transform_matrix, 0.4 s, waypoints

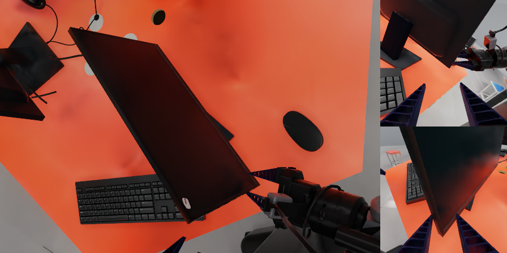R 216 -75 118, 44 85 -28, 89 -45 4, 43. L 110 93 155, 72 -67 -17, -54 -70 47, 62. Camera 233 -282 862, 18 39 -90, -24 -88 -42
right matrix: 0.096 0.892 0.442 0.216 0.268 -0.451 0.851 -0.075 0.959 0.036 -0.282 0.118; gripper: 0.043
left matrix: 0.437 -0.543 0.718 0.110 0.241 -0.698 -0.675 0.093 0.867 0.468 -0.174 0.155; gripper: 0.062

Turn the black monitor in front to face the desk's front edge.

right matrix: -0.026 0.841 0.541 0.227 0.248 -0.519 0.818 -0.066 0.969 0.155 -0.194 0.133; gripper: 0.050
left matrix: 0.436 -0.543 0.718 0.111 0.241 -0.698 -0.674 0.094 0.867 0.467 -0.173 0.155
